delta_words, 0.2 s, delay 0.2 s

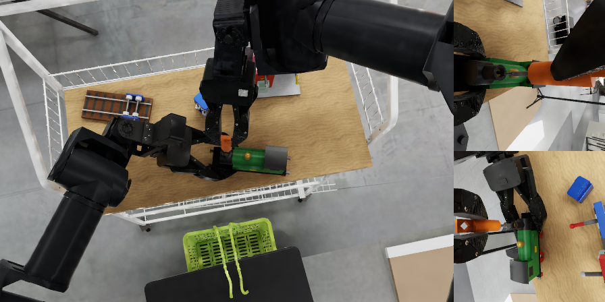R -1 753 199, -3 89 -45, 99 -2 -11, 19. L 17 896 195, 86 50 -8, -9 0 -100, 48. Camera 979, 0 97 23, 100 0 0

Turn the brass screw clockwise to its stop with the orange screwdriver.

R down 8 away 2 tipaway 1 cw 1 close 19 L right 0 close 43
